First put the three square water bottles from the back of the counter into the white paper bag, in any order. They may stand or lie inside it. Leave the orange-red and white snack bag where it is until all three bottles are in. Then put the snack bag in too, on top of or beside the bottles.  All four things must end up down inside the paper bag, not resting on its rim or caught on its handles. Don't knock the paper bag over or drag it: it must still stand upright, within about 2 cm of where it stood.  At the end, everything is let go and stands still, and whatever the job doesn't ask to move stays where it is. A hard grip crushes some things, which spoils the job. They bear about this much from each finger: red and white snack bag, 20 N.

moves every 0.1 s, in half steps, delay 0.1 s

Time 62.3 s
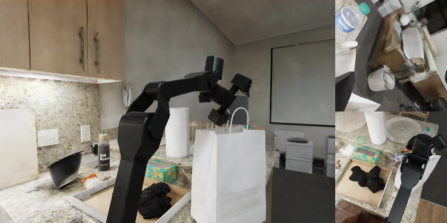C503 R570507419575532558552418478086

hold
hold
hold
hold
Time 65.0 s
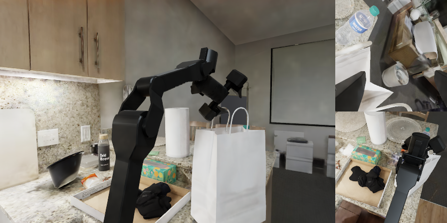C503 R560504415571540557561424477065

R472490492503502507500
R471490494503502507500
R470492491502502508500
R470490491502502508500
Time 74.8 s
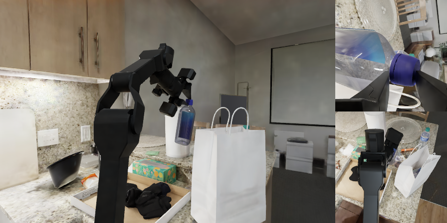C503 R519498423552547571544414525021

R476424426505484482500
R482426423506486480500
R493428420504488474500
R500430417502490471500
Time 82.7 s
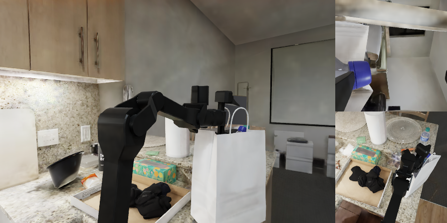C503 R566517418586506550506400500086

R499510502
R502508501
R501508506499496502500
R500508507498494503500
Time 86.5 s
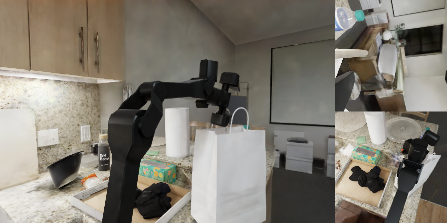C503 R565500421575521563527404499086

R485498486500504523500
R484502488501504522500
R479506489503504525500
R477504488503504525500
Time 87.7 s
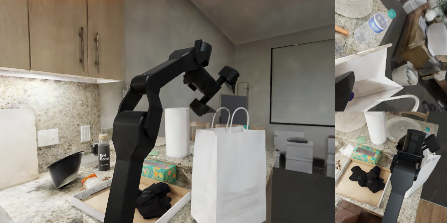C503 R551503414563550559569429486086

R473506490509508522500
R474502488511508521500
R475502491511508521500
R475502494512508519500
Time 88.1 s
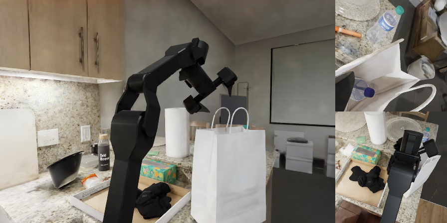C503 R546504412559555559577441477086

R486502496508506514500
R487500494507506511500
R484500495507506511500
R483500494510508514500
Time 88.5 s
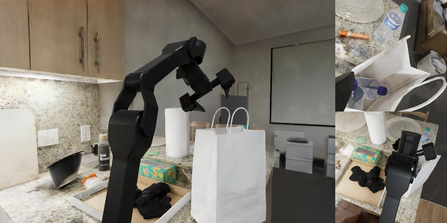C503 R543504411557557559581450470086

R484500495509508513500
R489502498505504510500
R492502497506504509500
R490502496506506509500
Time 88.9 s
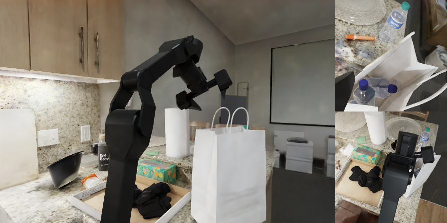C503 R540504410555558560583457465086

R489502498506506509500
R489498498506504509500
R492500497506504509500
R493500496506506509500
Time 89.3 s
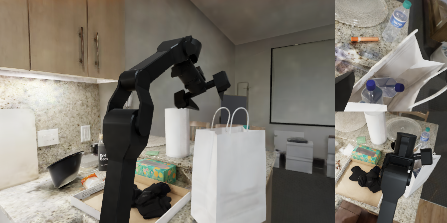C503 R538504410554559560584464460086

R492502497506504506500
R492502497506504506500
R490500496506504506500
R492502497506506509500
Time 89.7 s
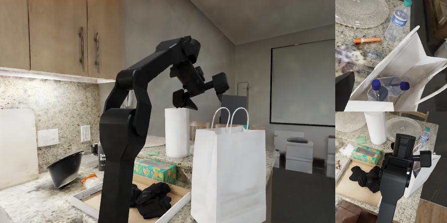C503 R537505410553559561584470456086

R491504499506506509500
R494502498506506509500
R492500497507504507500
R492500497507504507500
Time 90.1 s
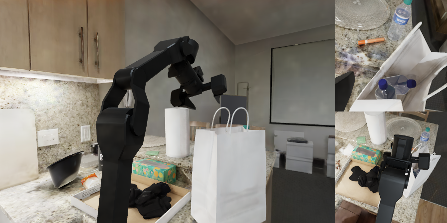C503 R535505409552559561584476451086

R494500498504502505500
hold
hold
hold
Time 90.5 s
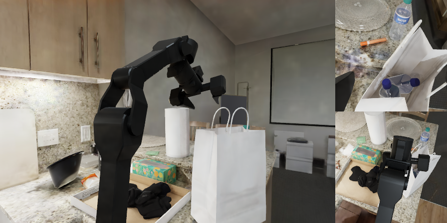C503 R534505409552559562584479450086

hold
R496504514500496500500
R480520558500486500500
R453544617501470503500
R418568668501454503500
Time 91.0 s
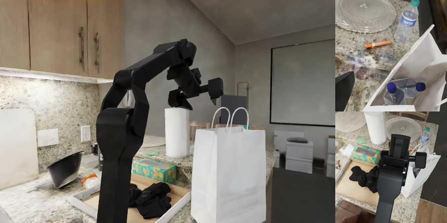C503 R530509420545559567588480458086

R374594700501442503500
R328618713502432504500
R280640707501426506500
R354592619501454503500
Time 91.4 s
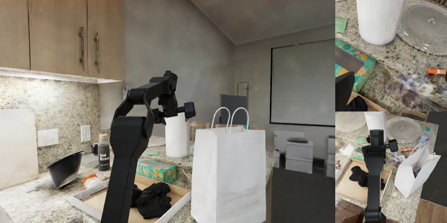C503 R498533461509560580599483501086

R332600598501454503500
R271634604504440505500
R313606572502454504500
R308616542501454503500
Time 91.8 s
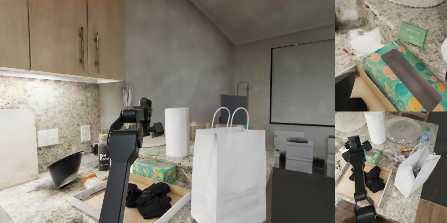C503 R457558479477560577592487538086

R283626529503448502500
R325600515501460503500
R338602490498462503500
R347592484504464505500
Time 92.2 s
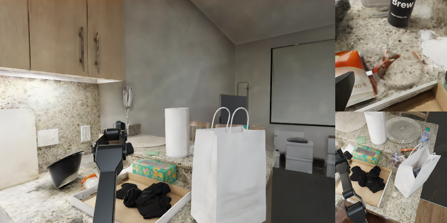C503 R428575482459558571581487558086

R334602471502462504500
R389572470499474502500
R471520494502492501500
R499496502
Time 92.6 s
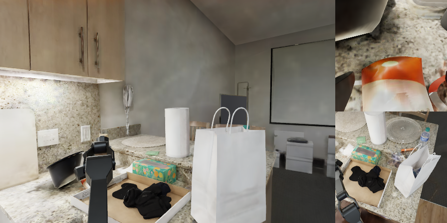C503 R403591477444556561568488573086

hold
hold
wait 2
R495518508503500502500
R481560519508500505500
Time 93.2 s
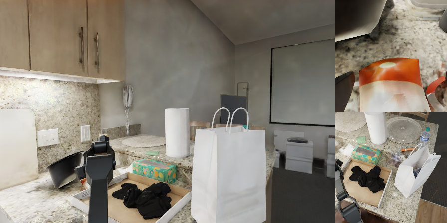C503 R403591478444555562568488573086

R474594526511500509500
R477586518509500508500
R490540508504500505500
R500504504
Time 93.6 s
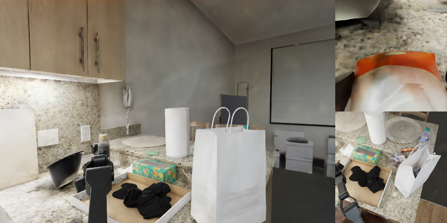C503 R398605481441549565568487572086

R502504501
hold
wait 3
R501502498499502502500
R499502497497504505500
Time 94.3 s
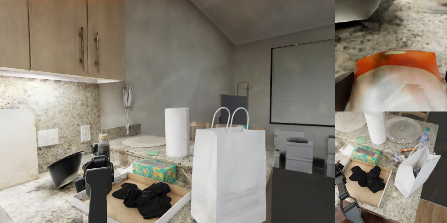C503 R399605481441549565568487572086

R499504497496502502495
R500504500497502501495
R500502500500500500495
R500500500500500500495
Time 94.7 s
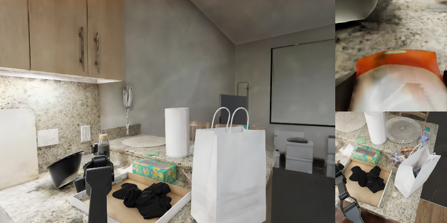C503 R399606481442549565570489571081

R501502498500500500495
hold
hold
hold
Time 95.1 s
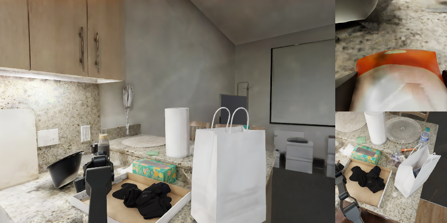C503 R399606481441548565569489571078

hold
R499476494
R496450491499498497500
R496426481502492489500
R496406472505490484500
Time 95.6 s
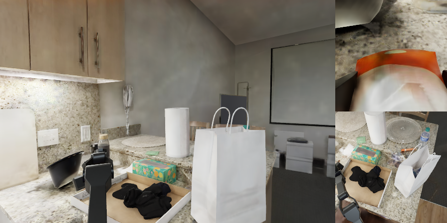C503 R399599479442551563568488572078

R498414461504484479500
R500420455503482476500
R502430452506480475500
R505438451506480475500
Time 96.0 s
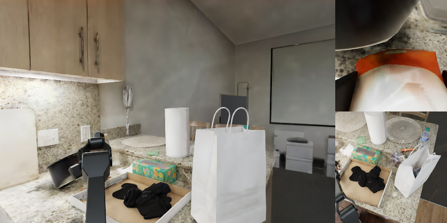C503 R398582471443558557555476580078

R506446449503478476500
R505448447503476476500
R506450445505476477500
R508452446507476478500
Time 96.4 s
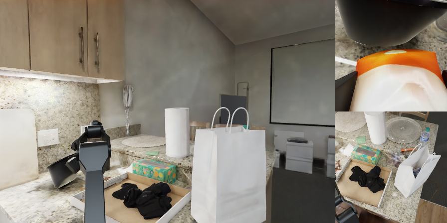C503 R399573460444567549537467587078

R504470467504486486500
R502488489502496497500
hold
hold
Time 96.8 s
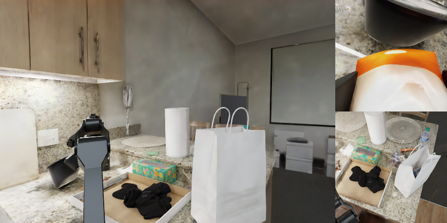C503 R400570456445569546529464589078

R501496503
R501494503
hold
hold
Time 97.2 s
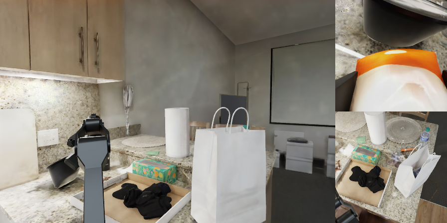C503 R400569456445569547529463588078

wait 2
R499504497499498497500
R497508493500494496500
R494516487502488489500
R489528479502482485500
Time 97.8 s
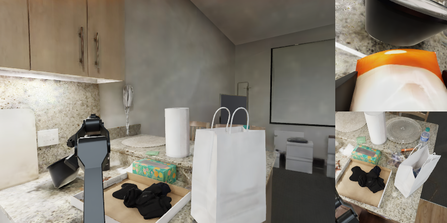C503 R399570455445570545525462589078

R488536471501476479500
R486540465503470476500
R485544460504464474500
R484550454504458472500
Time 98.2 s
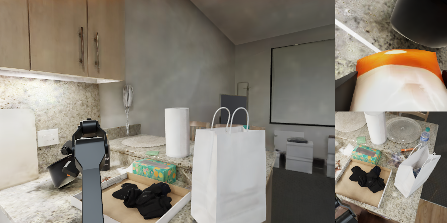C503 R396578448448578535500459591078

R487554449502454471500
R486552444504450472500
R486550439504448472500
R490550437503446473500
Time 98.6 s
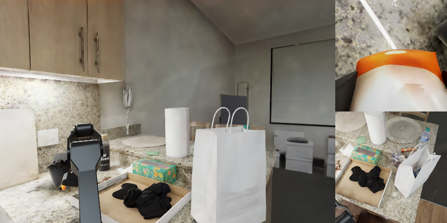C503 R393588437455587520462461584078

R492550434502444475500
R494546435500442477500
R497542434499440478500
R497536437497442482500
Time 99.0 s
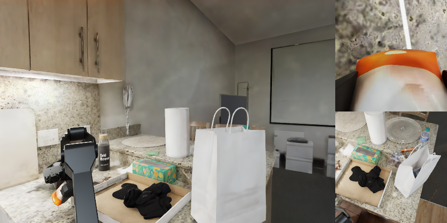C503 R392597424464593503426470561078

R501534439498446485500
R503530443497448486500
R502526447495452490500
R504520453494456491500
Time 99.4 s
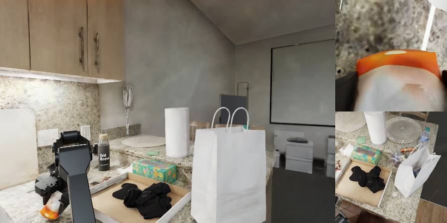C503 R392603411475596487406479527078

R504516460497462493500
R503512469498470496500
R502508478498478496500
R501504487497488498500
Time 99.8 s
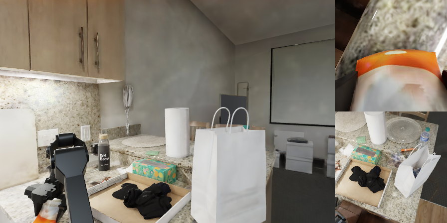C503 R392605405480596481402482510078

R503502495
hold
hold
hold
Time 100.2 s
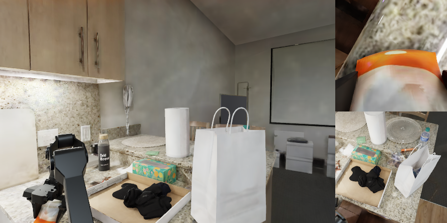C503 R393605405481596480402483509077

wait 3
R500500500500500500509
R498500499500500500509
R500498500500500500506
hold
hold
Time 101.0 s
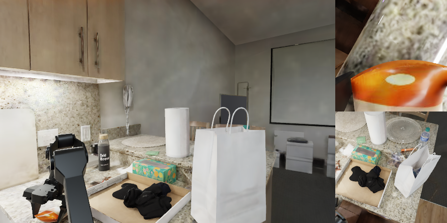C503 R393605405481596480402483509086

hold
R499492502507500500500
R499486502513500499500
R501480503525500497500
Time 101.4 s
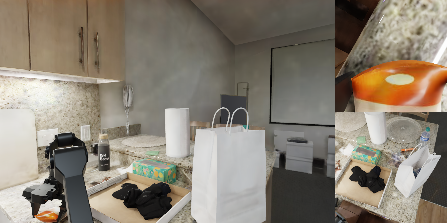C503 R392604405481597484402482507086

R501478503535500496500
R501484506538500496500
R499488509535500496500
R501488510535500496500
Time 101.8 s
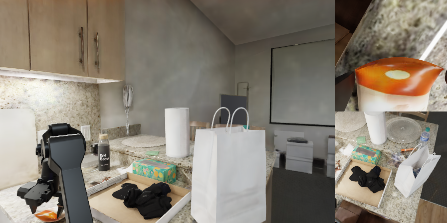C503 R392600406484598507401484502086

R501486510535500496500
R501486510535500496500
R501488510535500496500
R499488509535500496500
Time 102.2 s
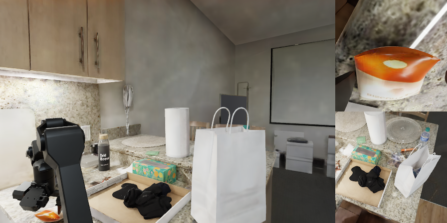C503 R392598408486594531401486498086

R499490509535500496500
R500488507535500496500
R502488508535500496500
R500488507535500496500
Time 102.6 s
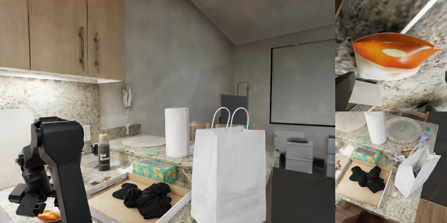C503 R392595409488584553401489495086

R501488510535500496500
R501490506523500498500
R502498501508500498500
hold
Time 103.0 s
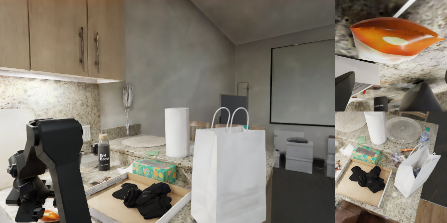C503 R392594410489574566401492493086

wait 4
R498526499491506499500
R499570497478520498500
R502580497474526496500
R500546496485516498500
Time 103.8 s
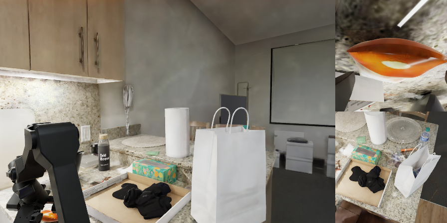C503 R393604410498582558400494505086

R498508499
hold
hold
hold
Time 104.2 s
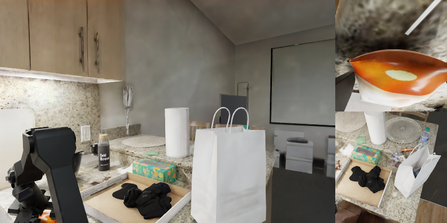C503 R393605410499582557400495507086

R500500500500500500495
R500500500500500500495
R500498500500500500495
R500500500500500500495
R499500502502500501495
